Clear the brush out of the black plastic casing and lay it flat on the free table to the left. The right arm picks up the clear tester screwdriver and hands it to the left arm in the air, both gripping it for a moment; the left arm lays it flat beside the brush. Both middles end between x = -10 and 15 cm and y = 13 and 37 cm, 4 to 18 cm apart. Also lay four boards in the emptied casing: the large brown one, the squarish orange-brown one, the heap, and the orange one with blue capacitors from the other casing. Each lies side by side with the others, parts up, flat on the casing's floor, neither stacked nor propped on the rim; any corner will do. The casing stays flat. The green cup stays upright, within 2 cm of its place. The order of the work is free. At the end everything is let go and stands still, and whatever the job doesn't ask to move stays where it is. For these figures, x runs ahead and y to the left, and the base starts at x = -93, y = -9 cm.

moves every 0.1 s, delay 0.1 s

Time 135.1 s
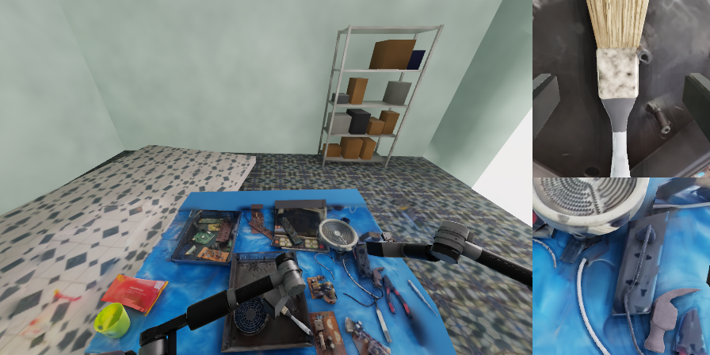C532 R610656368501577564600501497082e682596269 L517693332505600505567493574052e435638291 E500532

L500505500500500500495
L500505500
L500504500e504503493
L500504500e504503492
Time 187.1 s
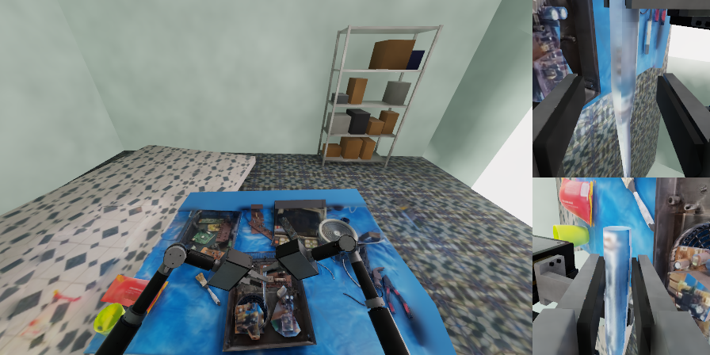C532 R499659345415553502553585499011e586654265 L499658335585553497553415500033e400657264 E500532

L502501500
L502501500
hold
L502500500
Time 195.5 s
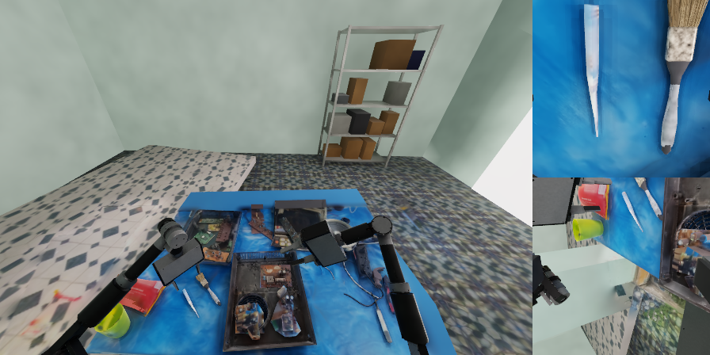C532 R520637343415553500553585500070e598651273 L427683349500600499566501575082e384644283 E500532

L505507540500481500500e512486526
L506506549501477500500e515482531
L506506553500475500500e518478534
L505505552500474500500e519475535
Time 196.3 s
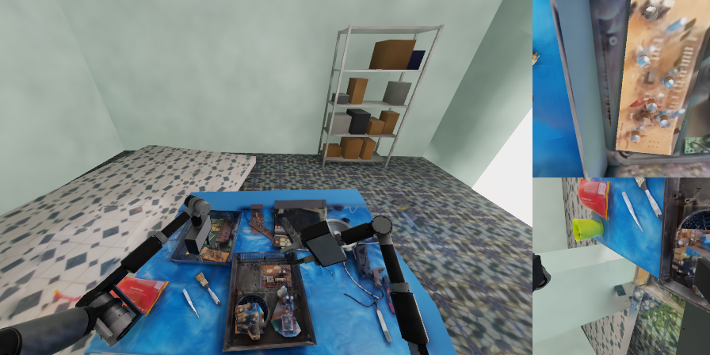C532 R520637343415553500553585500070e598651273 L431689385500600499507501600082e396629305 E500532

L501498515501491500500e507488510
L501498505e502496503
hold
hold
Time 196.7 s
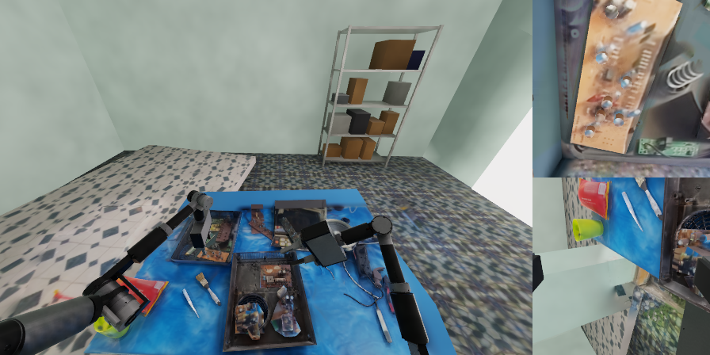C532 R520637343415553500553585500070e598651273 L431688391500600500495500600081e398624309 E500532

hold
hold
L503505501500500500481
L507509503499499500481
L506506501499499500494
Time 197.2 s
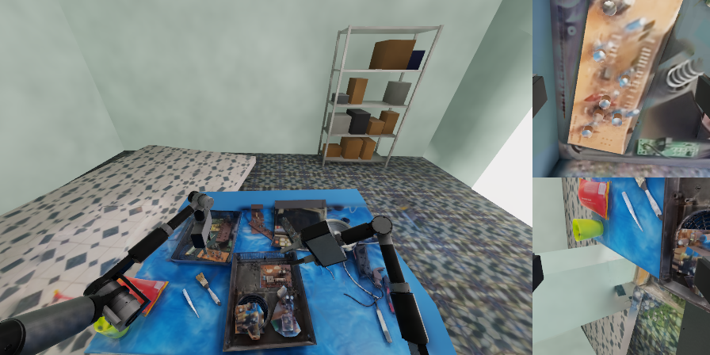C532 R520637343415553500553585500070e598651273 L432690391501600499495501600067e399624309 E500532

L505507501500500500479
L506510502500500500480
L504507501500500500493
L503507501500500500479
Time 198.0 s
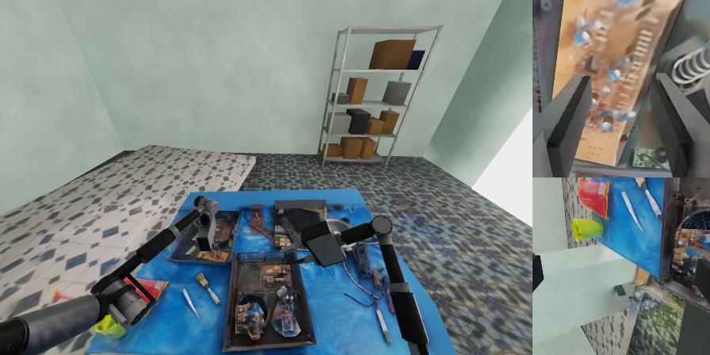C532 R518637344415553502553585499070e594651273 L434697396501600500495500600026e400624313 E500532

L500512499
L500509499
L500508499
L500506500
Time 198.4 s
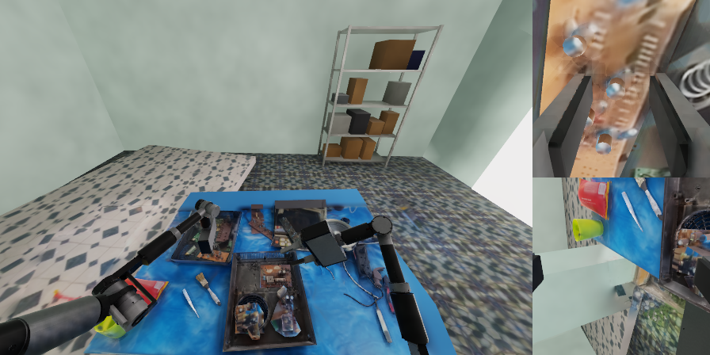C532 R518637344415553502553585499070e594651273 L434701396501600500495500600026e401624313 E500532

L500504500
L500503500
L500502500
L500501500500501500474
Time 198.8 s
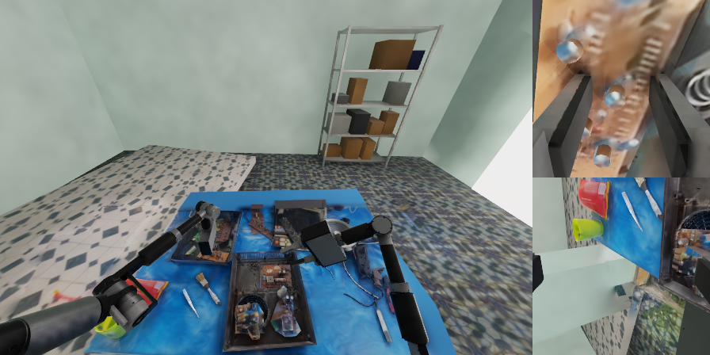C532 R518637344415553502553585499070e594651273 L434703396501600500495500600026e401625313 E500532

L500500500500501500474
L500500500500500500493
L500500500500500500493
L501500500500500500493
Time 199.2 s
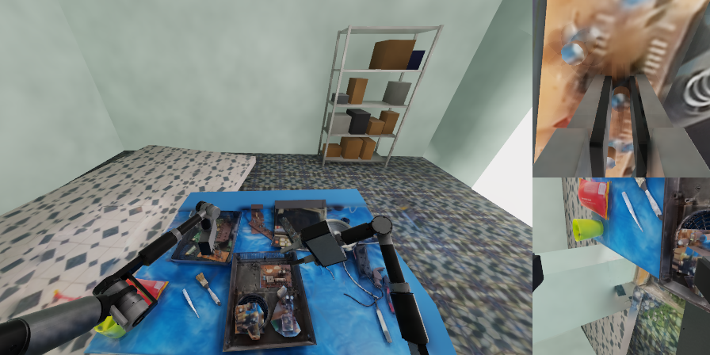C532 R518637344415553502553585499070e594651273 L434703396501600500496500600007e401624313 E500532

L500488500
L500476500
L500465501
L501460500
L507459496
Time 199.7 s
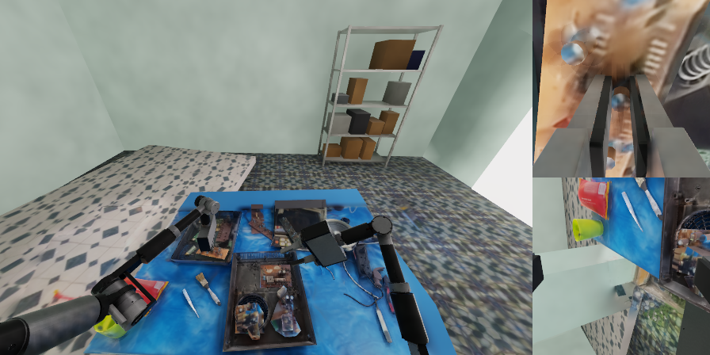C532 R518637344415553502553585499070e594651273 L435691395500600499496501600007e400624314 E500532

L512462492
L513472492
L513479493
L507490496
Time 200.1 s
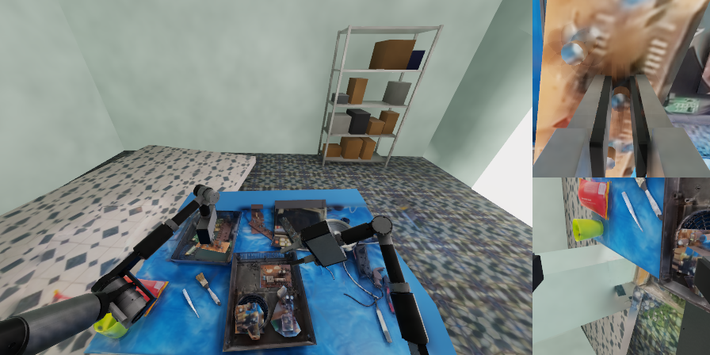C532 R518637344415553502553585499070e594651273 L439678391500600499496501600007e400623314 E500532

L502497500
hold
hold
hold
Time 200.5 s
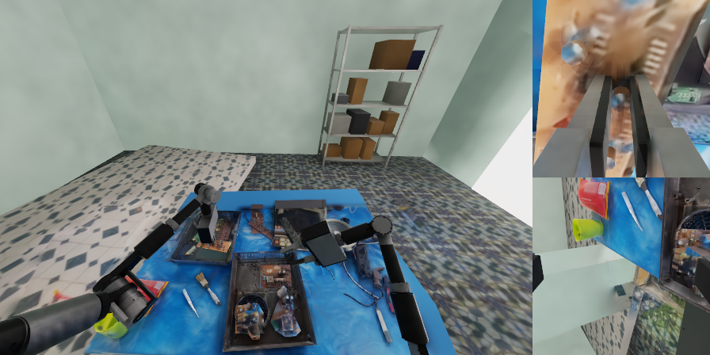C532 R518637344415553502553585499070e594651273 L440677391501600499496501600007e401623314 E500532

L503501498500502500493e502500499
L511504493500509500493e505503498
L522508487499518501493e509506496
L531511481499525501493e513508494
L539512476500531501493e515511491
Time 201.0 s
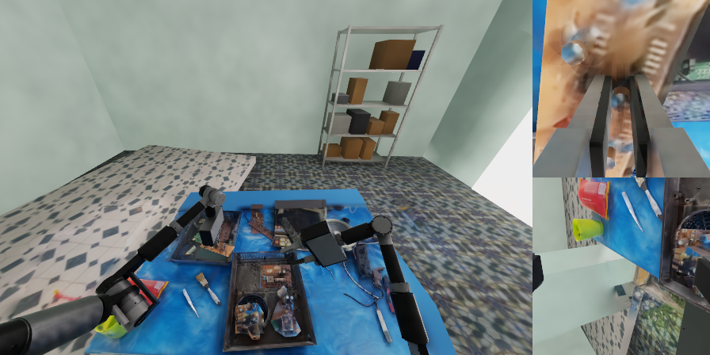C532 R520637343415553500553585500070e598651273 L450679384500600499519501598007e407625309 E500532

L543513472500535500493e517512489
L546513469499537500493e518512488
L547511466499537500493e519511488
L544509466499536499493e518511488
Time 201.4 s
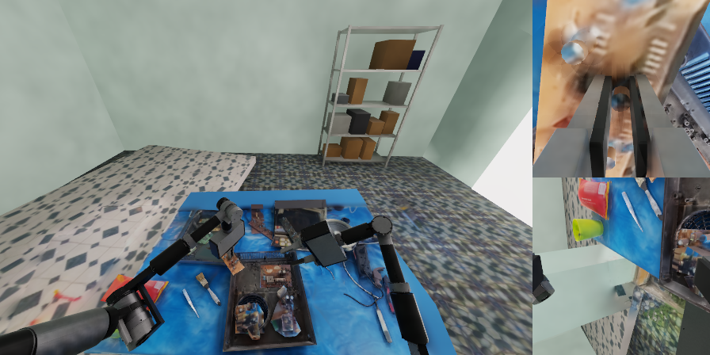C532 R520637343415553500553585500070e598651273 L466684373499600499563501578007e413629305 E500532

L540507469500532499493e516510488
L534505473500527499493e514508490
L525503479500520499493e510505492
L514501487500511499493e506503495
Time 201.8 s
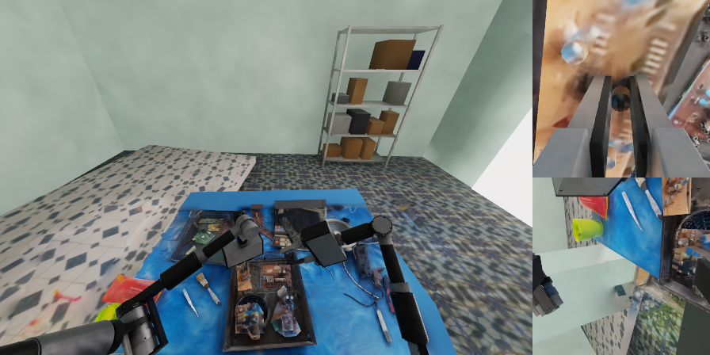C532 R520637343415553500553585500070e598651273 L482687360500600500591500542007e420633300 E500532

L505500495500504500493e503501498
hold
hold
hold
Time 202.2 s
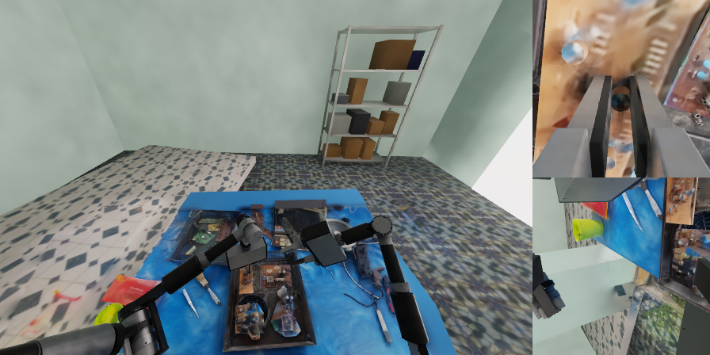C532 R520637343415553500553585500070e598651273 L484687358501600500593499536007e421634299 E500532

hold
L500505500
L501510500
L500512499
L499512499e492497505
L499512500e491496506
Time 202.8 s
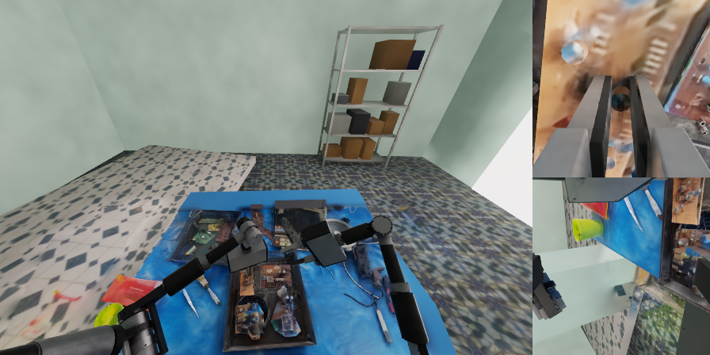C532 R520637343415553500553585500070e598651273 L485691357501600499593499536007e421635299 E500532

L498512500
L500511500
L500512500
L499509500
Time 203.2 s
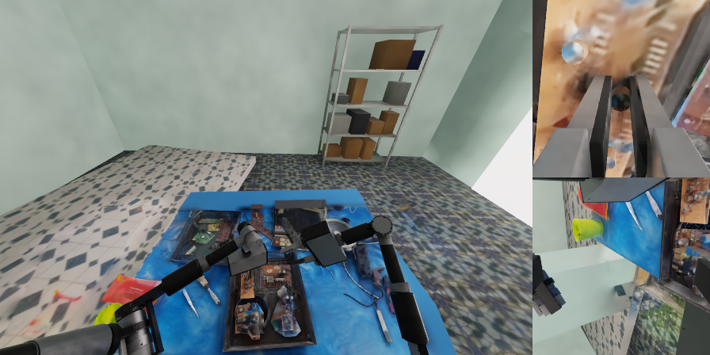C532 R520637343415553500553585500070e598651273 L485696358501600500593499536007e419635299 E500532

L499507499
L500506500
L500504500
L500503500
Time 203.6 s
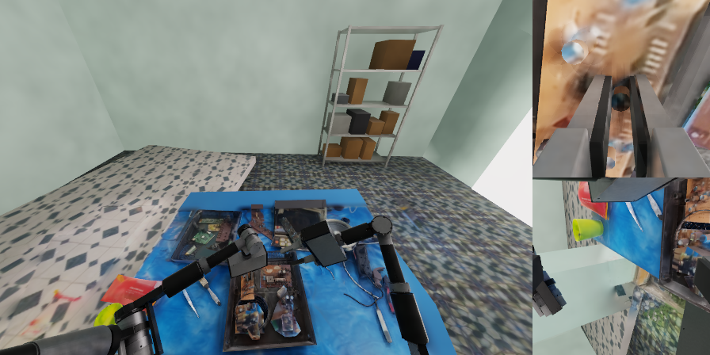C532 R520637343415553500553585500070e598651273 L485699358501600500593499536007e419635299 E500532

L500503500e497497503
L500501500499500500514e497497503
L499499500500500500514
L500499500500500500505
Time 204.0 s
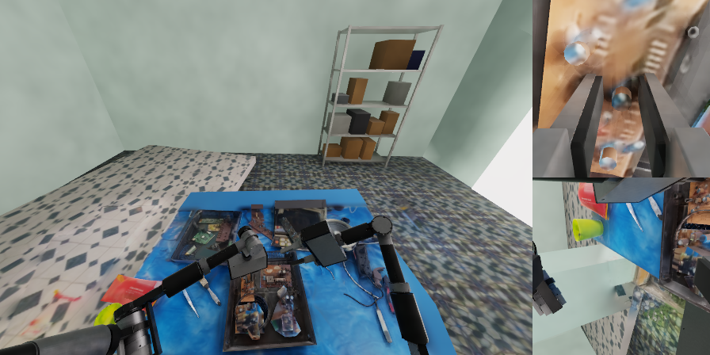C532 R520637343415553500553585500070e598651273 L485700357501600499594500535018e418635299 E500532

hold
hold
hold
L500484500
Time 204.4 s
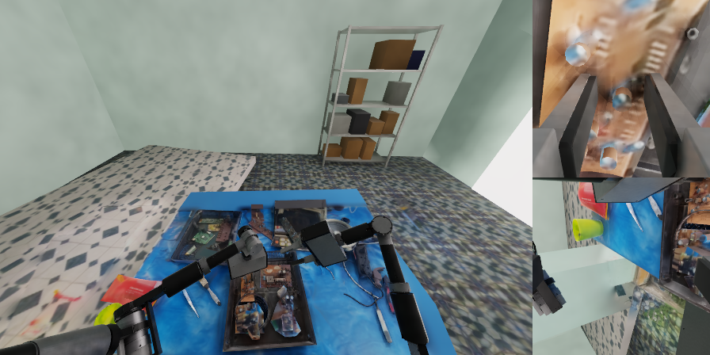C532 R520637343415553500553585500070e598651273 L485700357501600499593500535021e418634299 E500532

L500469500
L500458501500500500533
L500452501501500500533
L501458502501500499537
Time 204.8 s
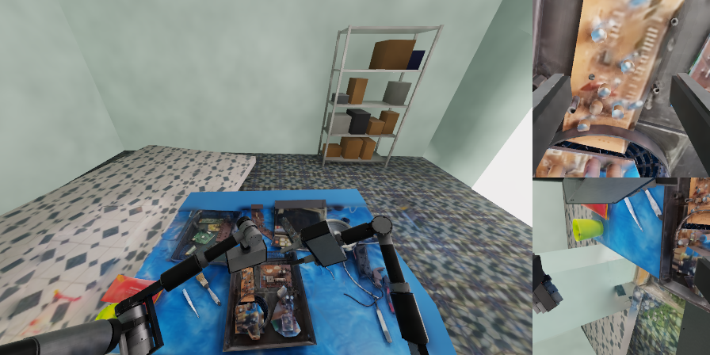C532 R520637343415553500553585500070e598651273 L484684357500600499594501535054e418632302 E500532

L501467501500500499528
L501483501500500500506e498491508
L501496501e497495505
hold
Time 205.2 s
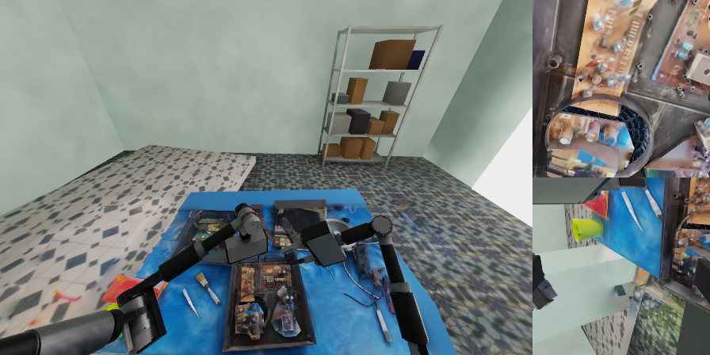C532 R520637343415553500553585500070e598651273 L485675357501600499594499535082e419629305 E500532

hold
hold
hold
hold
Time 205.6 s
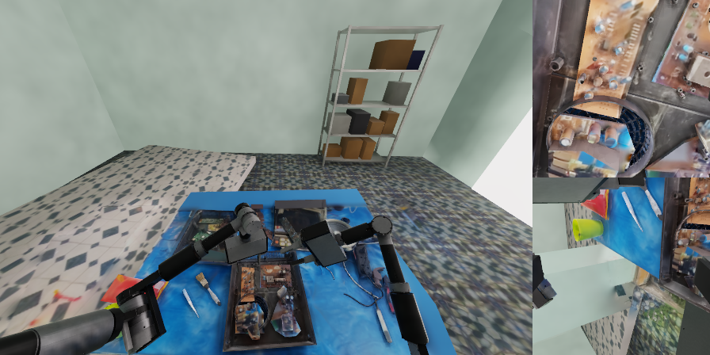C532 R520637343415553500553585500070e598651273 L485675357501600499594499535082e418628306 E500532

hold
hold
hold
hold
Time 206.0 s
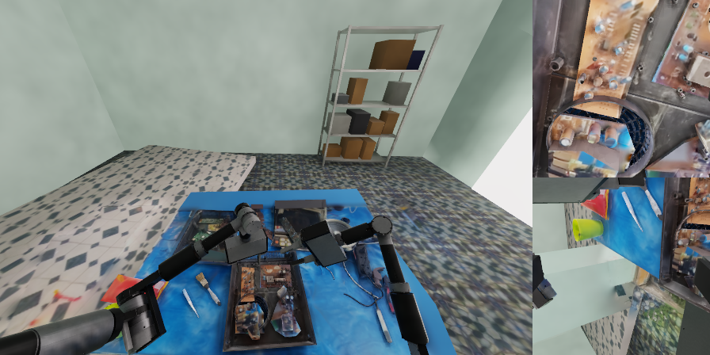C532 R520637343415553500553585500070e598651273 L485675357501600499594499535082e418628306 E500532

hold
hold
hold
hold
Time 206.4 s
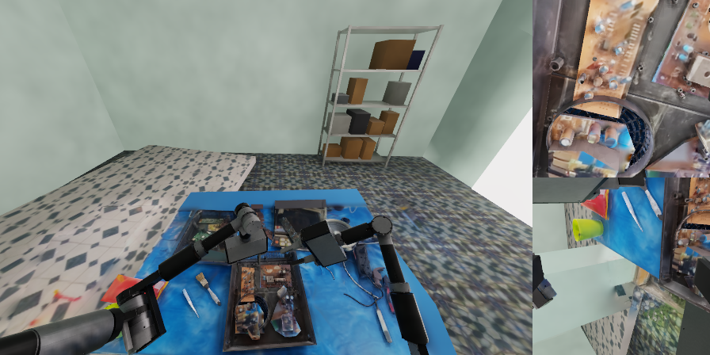C532 R520637343415553500553585500070e598651273 L485675357501600499594499535082e418628306 E500532

done
